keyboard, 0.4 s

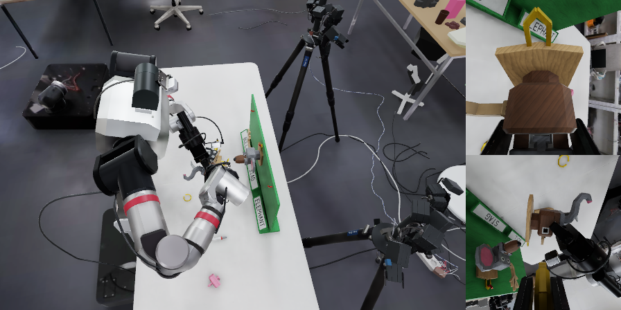R -53 943 573, -14 76 63, -94 -31 16, 16. L -116 1094 689, 47 62 -63, 14 -76 -64, 57. Camera 1285, 0 82 57, 100 0 0

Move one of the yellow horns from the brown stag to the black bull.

R> x16 L> r21 x40
